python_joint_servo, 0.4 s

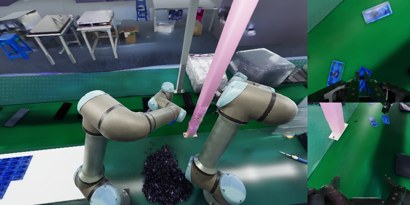R joints 54 -63 92 -91 -73 30, 530 -401 85, -18 52 -84, 94 34 0, 87. L joints 45 -61 98 -127 -90 -3, 531 -63 41, 0 0 -100, 66 75 0, 11. Camera -71 65 939, 64 -4 -77, -8 -100 -2
right.servo_j([0.939, -1.099, 1.611, -1.590, -1.266, 0.525])
right.gripper.move(0.087)
left.servo_j([0.788, -1.068, 1.708, -2.221, -1.577, -0.052])
left.gripper.move(0.011)

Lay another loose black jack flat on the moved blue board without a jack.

left.servo_j([0.788, -1.032, 1.658, -2.208, -1.577, -0.078])
left.gripper.move(0.000)
